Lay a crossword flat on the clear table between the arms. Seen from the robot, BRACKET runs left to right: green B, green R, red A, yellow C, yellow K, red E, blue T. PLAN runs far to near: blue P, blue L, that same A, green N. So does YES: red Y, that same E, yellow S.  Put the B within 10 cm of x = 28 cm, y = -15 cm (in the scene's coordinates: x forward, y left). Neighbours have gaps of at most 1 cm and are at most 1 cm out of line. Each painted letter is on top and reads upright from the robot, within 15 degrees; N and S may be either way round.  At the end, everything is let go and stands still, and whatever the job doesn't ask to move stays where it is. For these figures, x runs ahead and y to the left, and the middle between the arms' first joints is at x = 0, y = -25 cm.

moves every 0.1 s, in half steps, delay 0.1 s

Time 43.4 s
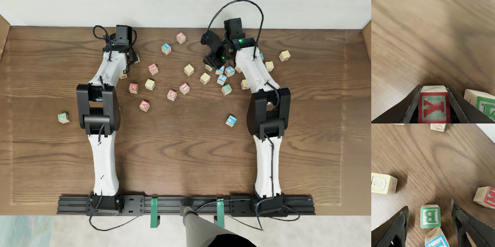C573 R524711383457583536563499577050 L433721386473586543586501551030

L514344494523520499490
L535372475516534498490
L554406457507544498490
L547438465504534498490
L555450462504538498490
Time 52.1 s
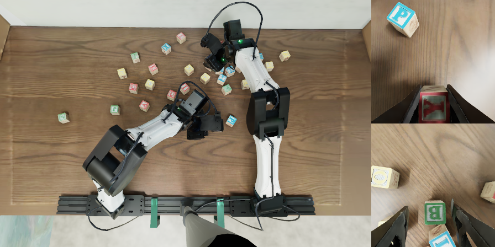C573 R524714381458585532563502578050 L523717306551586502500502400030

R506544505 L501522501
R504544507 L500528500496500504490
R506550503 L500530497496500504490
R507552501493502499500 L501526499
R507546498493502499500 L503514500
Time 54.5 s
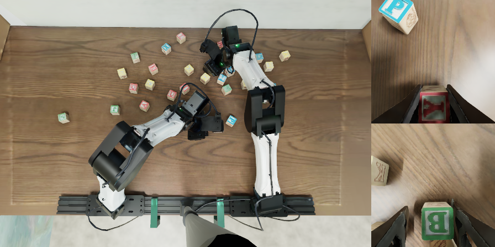C573 R525723380459587528563505577050 L523722306550586501500501400030

R500492506
R499492504
R499494504
R499494504
R499494504
R499494504
R499494504503500500468 L499500499499500501515
R499494504503500500468 L499500499499500501515
R500494503503500500485 L500500500500500500510
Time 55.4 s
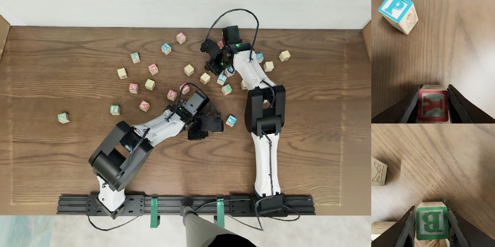C573 R525723381459586529563504577032 L523722306550586501500501400038

R499496501500500500489
R500496500500500500489
R500496500500500500489
R499470501504500501490 L500484500501500499500
R497446503507500501490 L501468501504500496500
R497408503514500502490 L503446503508500491500
R499370504521500504490 L503422503512500490500
R497348506526492502490 L498410511514496488500
R499348501523484499490 L491412519514492488500
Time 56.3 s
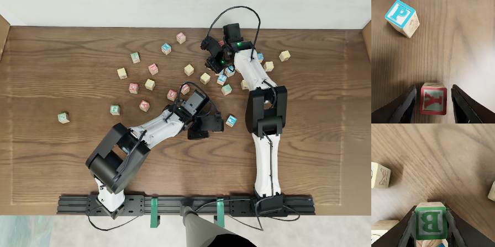C573 R525717382458585532563502577030 L524718307552585502500503400043

R499382501518474495490 L471430539511486491507
R496406504518464495490 L454444558508482494507
R497434494515460495490 L440454575507480496500
R497472483510458495490 L439454585508480494500
R497506477501466496490 L458452573511486491500
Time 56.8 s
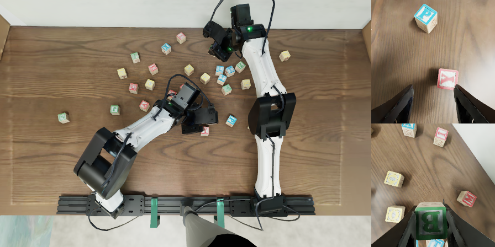C573 R526696382456583534551492586030 L517711313552585508509505400049

R496514472500466494490 L462456572510488493500
R498508468501464496490 L457464572508490494500
R496500472501468499490 L464466568505492494500
R499500469501466499490 L458478568504490496500
R500500467501464499490 L455484568503490497500
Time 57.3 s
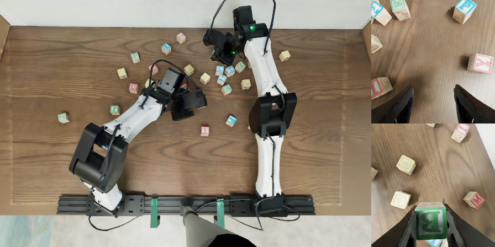C573 R527698376455586523533492594030 L508708326552584516519507402049

R498498473503468500490 L459482561504492496500
R491498475503466500490 L457480566504490496500
R485502469503464500490 L454480569504490496500
R484502474501468501490 L459480563504492496500
R469506468501468501490 L455482565504490496500
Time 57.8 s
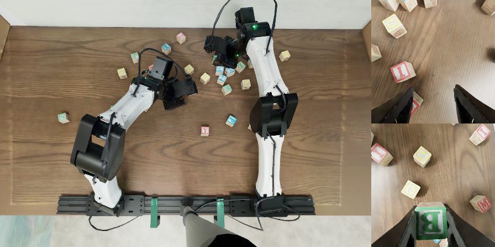C573 R528699371454588515515492598030 L499708337550584520527507404049

R454508465501464501490 L452480568504490496500
R455508466499468501490 L458480562504490496500
R439510454496466502490 L452482565503490497500
R428510451497462503490 L450482568501490496500
R435508452499468504490 L455482562504490496500
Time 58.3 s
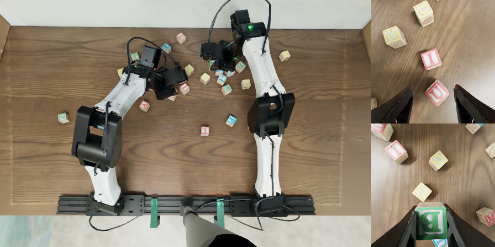C573 R524700366454588507498491600030 L490708348548585524535506407049

R442510437499468504490 L454482561504490496500
R452508419496470504490 L456480558503492497500
R455482411502468504490 L454480564504490496500
R449456411507468507490 L450484565504490496500
R446452408509466508490 L448484564503488497500
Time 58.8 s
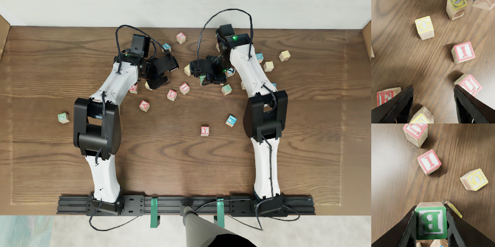C573 R516708353455589494480497598030 L482708359546585527542506410049

R449464408506468508490 L448486564503488497500
R453478409503466508490 L449486562503488497500
R458484414502468510490 L451488558503488497500
R461482425502470510490 L455490551503488497500
R469476443503476508490 L464490538503490497500
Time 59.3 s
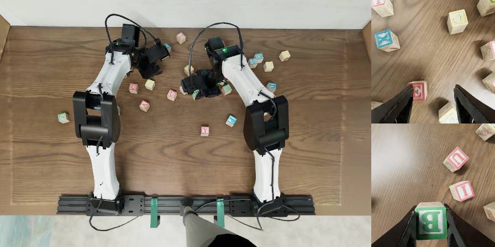C573 R509708338456588485463497593030 L474709370544585530549506413049

R472480454505478510490 L470494529500490497500
R478486460503480508490 L474496525500490497500
R479490461500480508490 L475500523500490497500
R479486467500484508490 L475498521499490499500
R482490472499488507490 L477498519499490499500
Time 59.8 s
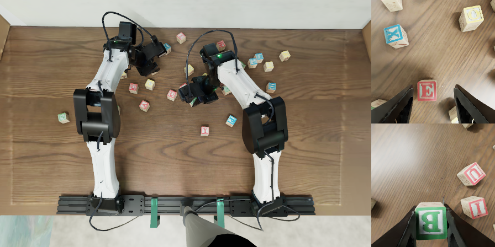C573 R506710333456588481453496588030 L471711373543585531551505414049

R485496475497492506490 L479498516500492500500
R487500476496494504490 L479504513500492500500
R487506476494494503490 L479506513499494499500
R487510476494494503490 L479508513499494499500
R487508476494494503490 L479504513500494500500
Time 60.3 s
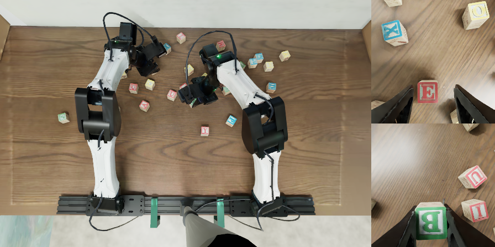C573 R506710332456588480451495587030 L471713374543586529552503415049

R487508476493494504490 L481494515501494499500
R487508476492494503490 L481488515504494498500
R487508476492494503490 L481488515504494498500
R488508478494496503490 L481488515501494499500
R487506479494496503490 L481488512501494499500
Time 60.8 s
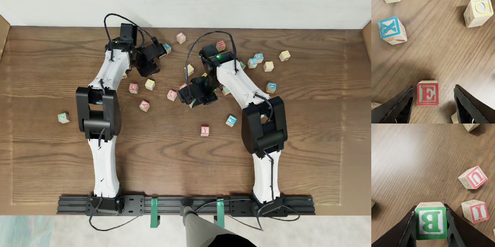C573 R506711332456587480451495587030 L471714374543586529552503415049

R487504476494496503490 L481488512501494499500
R487504476494496503490 L481488512501494499500
R488504478494494503490 L481488512501494499500
R489504476493496502490 L481488512501494499500
R488504478494496503490 L481488512501494499500
R488502478494496503490 L481488512501494499500
R489504476493496502490 L485490510
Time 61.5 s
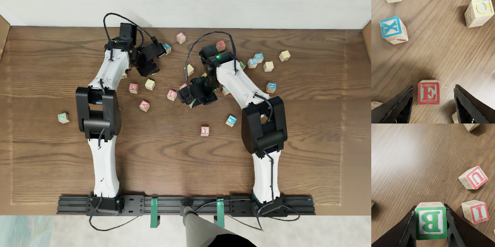C573 R506711332456587480451495587030 L470714374543586529553503415049

R489504476493496502490 L492494506
R488502478494496503490
R488504478494496503490
R489504476494496503490
R489502476494496503490
R489502476493496502490
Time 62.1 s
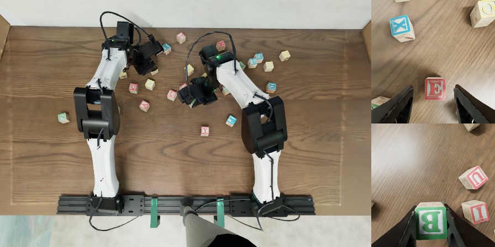C573 R506711332456587480451495587030 L469713375542585531555503416049

R488500478494496503490
R487500479494496503490
R488500478494496503490
R488500478494496503490
R488500478494496503490
R488500478494496503490
R488500478494496503490
R488500481494496503490
R493498487
R497498494
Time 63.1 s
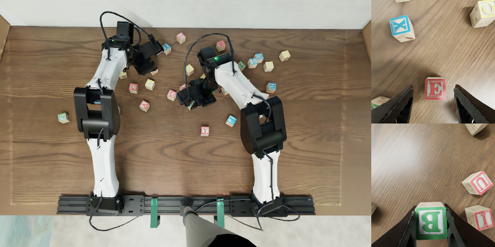C573 R504712330455587478450496586030 L469713376542585531555503416049

R500498497
hold
R503512494496498499490 L503512497497500500500
R507528493493498496490 L504524493494500500500
R507544493489500495490 L504536493492500500500
R507556493487500493490 L503544494492500500500
R506558497490500496490 L504544498494500500500
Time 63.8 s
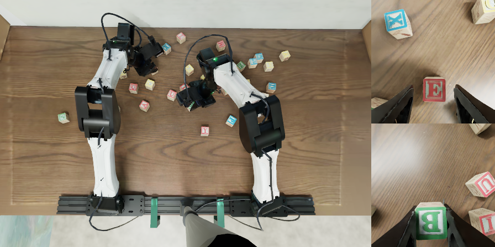C573 R504715329456586475449499586030 L468717375542586528555501416049

R501552501494500497490 L504540504
R501536501 L504522504
R504524498 L504512501
R504514498 L506504500
R503512500 L506502500
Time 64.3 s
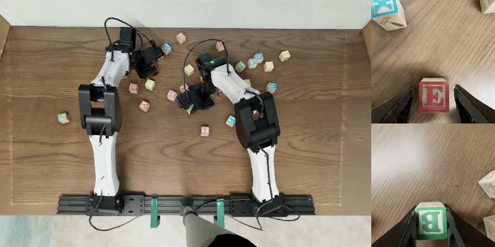C573 R505721329457586472449503586030 L468722375542587526555499416049

R503512500499500499515 L504502498500502500469
R503512500499500499515 L503504500500502500468
R503512500499500499510 L506502500500502500485
R503512500 L504502498500500500489
R503512500 L504502498500500500489
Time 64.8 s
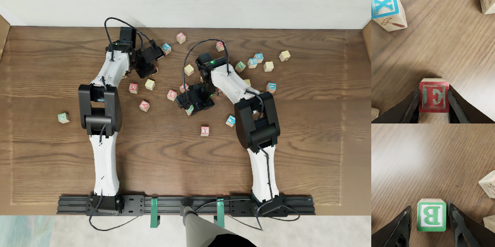C573 R505721329457586472449503586043 L469722375542587527555499416030

R504512498 L504502498500500500489
R503492500500500500500 L506478500503502500490
R501472501504500501500 L504454501508502500490
R499446504510500504500 L504418504514502500490
R500422506514500505500 L506384505521500498490
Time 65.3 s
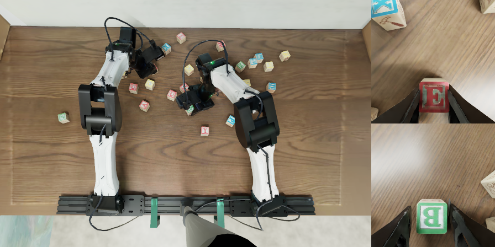C573 R505722329457586472449503586043 L468722375542587526555498416030

R505408510517508502500 L510362501523496499490
R509400514518518501500 L514352494521494498490
R525416518511532494507 L523382470510486501490
R539434523505544489507 L531418450500482503490
R552454530501552484500 L546452431492478503490
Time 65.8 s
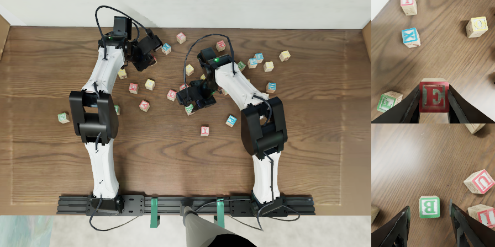C573 R505711329455587479455499589048 L469703374542584535558504419029

R565462536500556483500 L551468422489476503490
R570466539500558483500 L549474422490474505490
R568466539501560484500 L544474424492470506490
R568466539501560484500 L542474427493468507490
R566466538501560484500 L542476427493468507490
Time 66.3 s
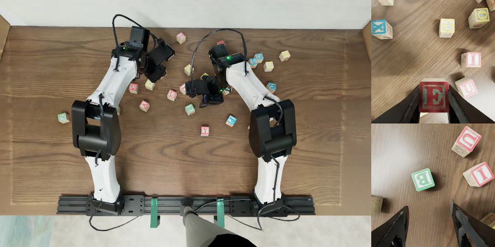C573 R515710335459590489485506599050 L480702359536588530568497427029

R568466539502560486500 L539480427495466506490
R569466538502560486500 L539484427497466506490
R570466536502560489500 L536484427499464507490
R569466538504560487500 L536484427500464506490
R570466536504560487500 L535484428503462506490
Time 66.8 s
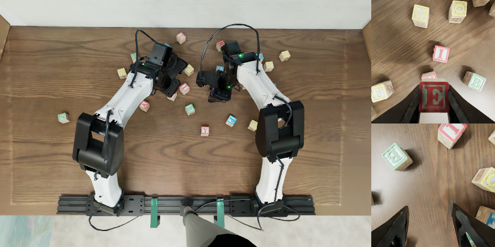C573 R526710341464593498520509598050 L491702345528592529579495439029

R569466535505560489500 L532486428503462506490
R570464536505562491500 L530486430504460504490
R570462536505562491500 L530488430507460504490
R572462538505562491500 L529488431510460501490
R572462538508562491500 L529488431513460501490
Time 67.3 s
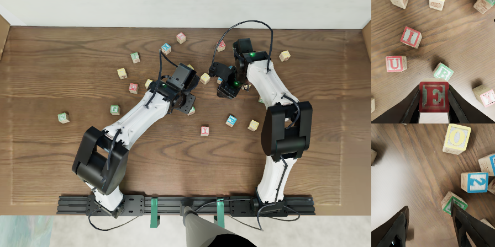C573 R537711346471595507552510585050 L502703330521593531589495454030

R572460540508562491500 L528488433514460500490
R573460539508562491500 L526490434514458500490
R572460540511562491500 L525490436517458497490
R572458546513562493500 L524490437518460495490
R573460545513564493500 L524488437520460494490
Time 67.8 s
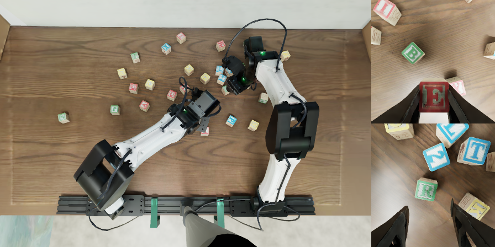C573 R548711351478597514578508562050 L512705314514592537596497471030

R574460547514562494500 L522488441520460491490
R555460541514548494500 L507486463518468492490
R552464538511546494500 L503488470518470492490
R549470535511544494500 L501490473520472494490
R549472535511542494500 L505492469520476494490
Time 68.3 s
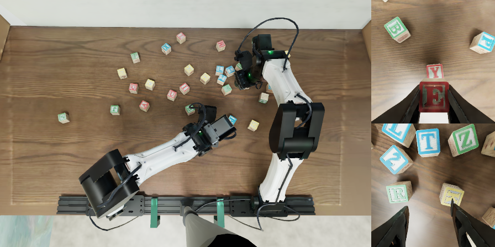C573 R556710355485597521593506537050 L519706303511589543599494487030

R546484530508540494500 L499502477517478497490
R539492529508536494500 L493508487516480498490
R533494526505532494500 L488514492514482500490
R529498519503524494500 L483522495511488505490
R526500516503518494500 L480524498509492508490
